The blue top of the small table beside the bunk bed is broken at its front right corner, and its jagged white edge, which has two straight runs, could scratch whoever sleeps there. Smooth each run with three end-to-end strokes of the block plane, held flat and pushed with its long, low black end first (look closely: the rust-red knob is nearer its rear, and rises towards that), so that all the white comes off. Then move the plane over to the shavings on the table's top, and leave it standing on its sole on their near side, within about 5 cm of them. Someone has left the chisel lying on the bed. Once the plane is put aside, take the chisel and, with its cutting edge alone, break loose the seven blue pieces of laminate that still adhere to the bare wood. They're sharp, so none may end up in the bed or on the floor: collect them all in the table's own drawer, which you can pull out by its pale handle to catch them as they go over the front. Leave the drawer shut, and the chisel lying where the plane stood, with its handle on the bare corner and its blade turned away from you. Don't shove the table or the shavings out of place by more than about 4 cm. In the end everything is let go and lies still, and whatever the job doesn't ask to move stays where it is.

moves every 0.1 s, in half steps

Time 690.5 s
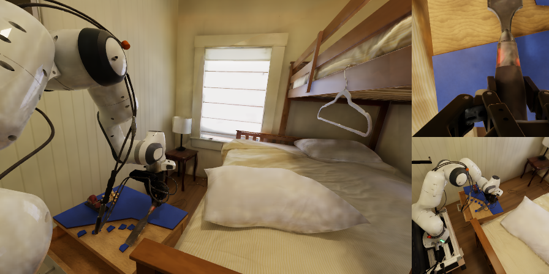C514 R449631421503600494412506547033e430487338

R466480399504504499490
R468480399504504499490
R469480403504506499490
R472478406504506499490
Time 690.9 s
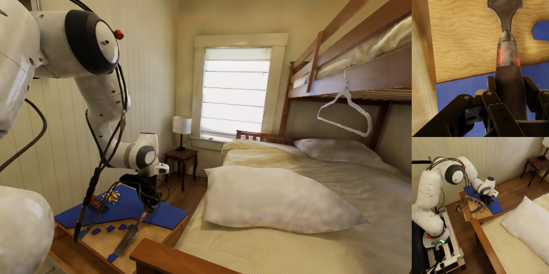C514 R443631410503600493412506547033e428482334

R481458428506506498490
R491438449506504498490
R505434505508504498490
R514436552510504497490
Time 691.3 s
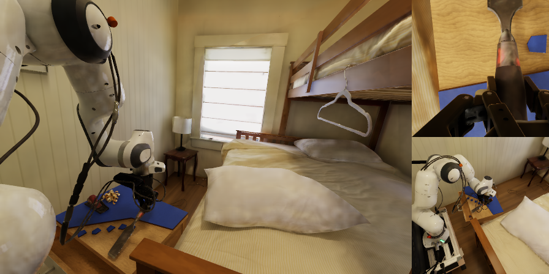C514 R441626408503600496412505547033e427478330

R519452596509506496490
R523470628509506494490
R525486653509504494490e507566558
R528504666506504492490e509590574
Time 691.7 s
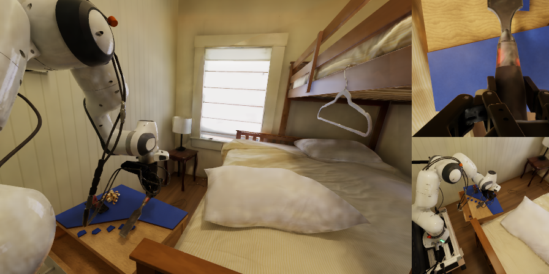C514 R443618425505600501412504547033e428481333

R529516660506504492490
R524522651507506494490
R516534610505504497490
R508542572
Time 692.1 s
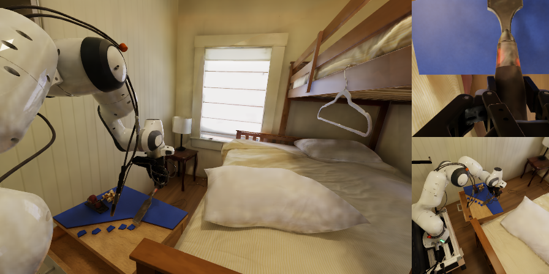C514 R447620444508600504412505547033e429492341

R504544538
R501540518
R499526511
R498512509
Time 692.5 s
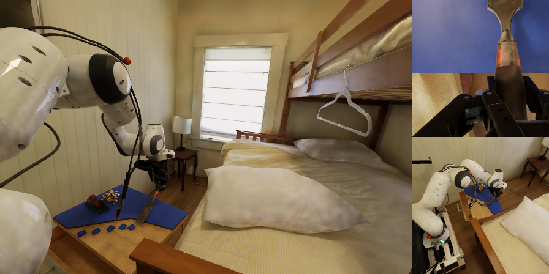C514 R447626447508600503412506547033e429498345

R498502507
R498498507
R499498504
hold
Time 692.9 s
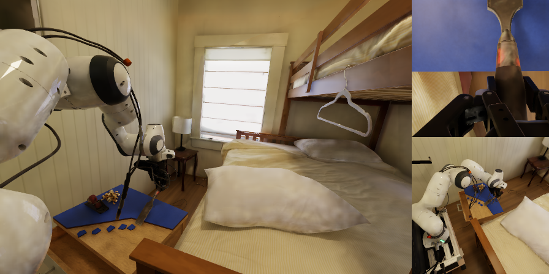C514 R447626448508600504412505548033e429499345

hold
hold
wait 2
R498508501
R499512502
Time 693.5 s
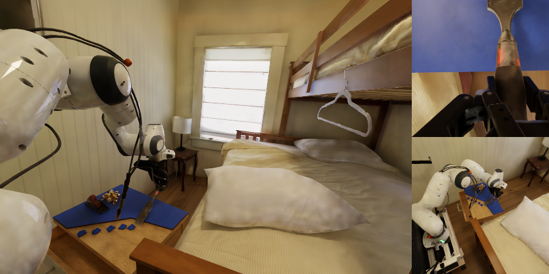C514 R447626447508600504413505549033e430499345

R496512493
R492510486
R488508476
R483508467
